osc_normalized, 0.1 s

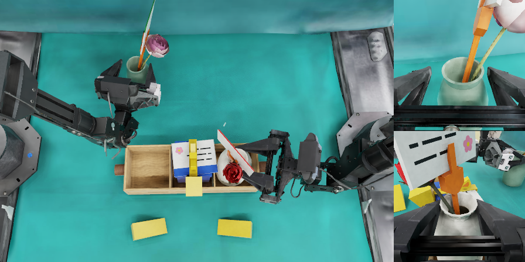R -44 -101 135, 23 97 -11, 97 -23 1, 43. L 210 138 101, 98 -14 -11, -14 -99 -1, 70. Camera -222 0 827, 33 -2 -94, -1 -100 2

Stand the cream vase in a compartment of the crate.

[0.002, 0.002, -0.003, 0.000, 0.000, 0.000, 0.08, 0.000, -0.003, 0.000, 0.000, 0.000, 0.000, -1.00]
